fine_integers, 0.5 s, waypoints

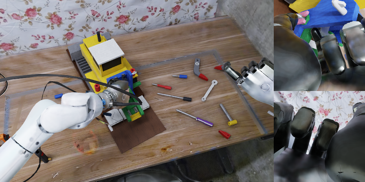R 401 -305 364, 84 18 -52, -34 -58 -74, 35, tips 50 -131 244, 52 -177 243, 48 -134 149, 70 -130 139, 78 -143 115. L 548 48 151, 66 16 -73, 23 -97 0, 29, tips -26 137 239, -26 174 238, -7 147 143, 14 148 139, 24 161 123. Camera 64 92 893, 54 -16 -83, -29 -96 0
40120,-30513,36399,-21213,9493,-10573,3472,5017,-13124,24392,5188,-17731,24326,4829,-13396,14915,7023,-13011,13903,7826,-14286,11538,54810,4778,15062,-28246,-3360,-11124,2862,-2557,13744,23867,-2570,17394,23847,-679,14749,14266,1380,14817,13908,2424,16120,12269

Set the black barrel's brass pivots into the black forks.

40121,-30515,36425,-21202,9482,-10595,3702,5038,-13184,24371,5193,-17709,24320,4829,-13396,14915,7021,-13014,13900,7826,-14286,11538,50101,5401,17818,-28405,-3811,-10806,3176,-2550,13759,23860,-2558,17358,23832,-681,14752,14262,1380,14817,13907,2424,16120,12269
